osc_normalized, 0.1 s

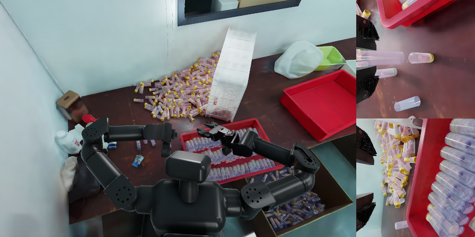R 497 -90 173, 64 54 -54, -64 77 1, 46. L 452 110 134, 47 0 -88, 0 100 0, 25. Camera -184 32 1234, 57 2 -82, 4 -100 0

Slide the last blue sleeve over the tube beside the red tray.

[0.000, 0.000, 0.000, 0.000, 0.000, 0.000, -0.12, -0.008, -0.001, -0.017, 0.000, 0.000, 0.000, 0.63]
